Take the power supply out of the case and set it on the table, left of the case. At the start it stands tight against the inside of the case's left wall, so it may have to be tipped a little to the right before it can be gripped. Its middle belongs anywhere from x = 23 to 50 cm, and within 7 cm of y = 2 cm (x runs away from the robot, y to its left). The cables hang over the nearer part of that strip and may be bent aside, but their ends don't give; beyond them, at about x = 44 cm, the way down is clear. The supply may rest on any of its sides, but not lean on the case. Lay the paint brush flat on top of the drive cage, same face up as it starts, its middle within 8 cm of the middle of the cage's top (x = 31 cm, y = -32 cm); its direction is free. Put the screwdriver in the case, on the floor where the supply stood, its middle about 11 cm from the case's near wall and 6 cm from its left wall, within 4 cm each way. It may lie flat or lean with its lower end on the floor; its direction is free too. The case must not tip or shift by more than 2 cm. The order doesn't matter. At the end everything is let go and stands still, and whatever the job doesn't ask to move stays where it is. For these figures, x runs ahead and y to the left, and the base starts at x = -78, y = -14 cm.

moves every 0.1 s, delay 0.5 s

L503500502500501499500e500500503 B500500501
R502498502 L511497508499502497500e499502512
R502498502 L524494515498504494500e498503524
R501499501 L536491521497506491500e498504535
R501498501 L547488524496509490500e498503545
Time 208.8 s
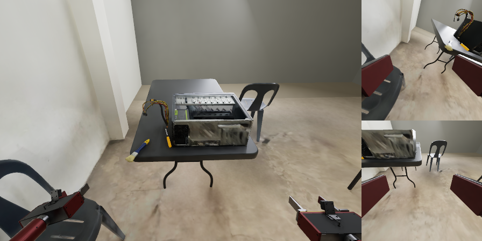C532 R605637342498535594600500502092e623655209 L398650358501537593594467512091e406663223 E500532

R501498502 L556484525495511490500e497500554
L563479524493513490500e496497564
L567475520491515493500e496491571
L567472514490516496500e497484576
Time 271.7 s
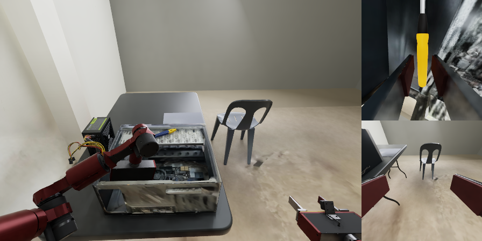C532 R608631339499535594600501501092e624650207 L450653361473596491591529530025e413607326 E500532

hold
L503488502e502491505
L511456506500499499500e508468517
L519420508e514440527
L522397504e518420528
L521392496e519416521
L516406491e517426512
L509440491501501501500e510452505
L504477496e504480501
L501496500
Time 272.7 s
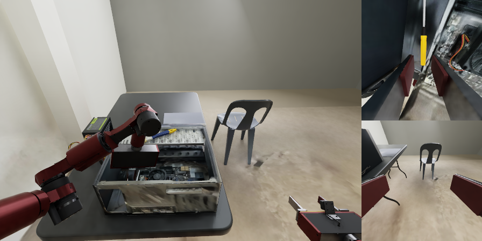C532 R608631339499535594600501501092e624650207 L456629363473596490591529531025e416593332 E500532

hold
hold
hold
hold
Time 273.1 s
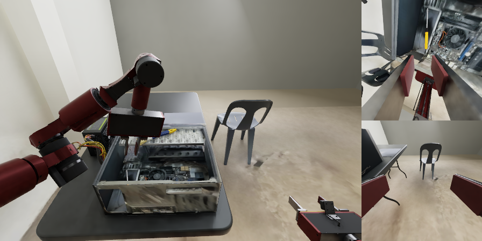C532 R608631339499535594600501501092e624650207 L462597360473596491591529530025e422567337 E500532

hold
hold
hold
hold
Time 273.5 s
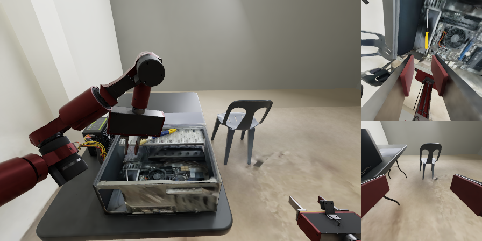C532 R608631339499535594600501501092e624650207 L462597360473596491591529530025e423566337 E500532

hold
hold
hold
hold
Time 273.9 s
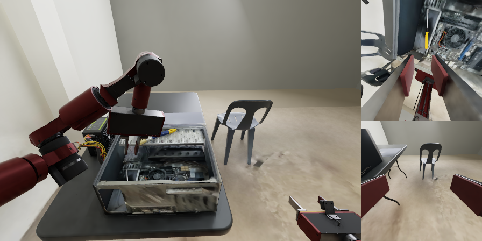C532 R608631339499535594600501501092e624650207 L462597360473596491591529530025e423566337 E500532

hold
hold
hold
hold
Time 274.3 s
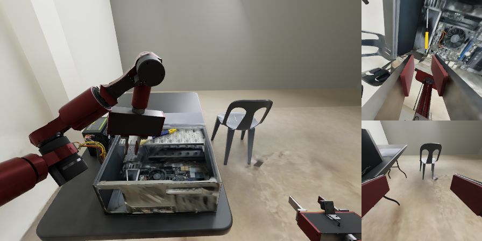C532 R608631339499535594600501501092e624650207 L462597360473596491591529530025e423566337 E500532

done
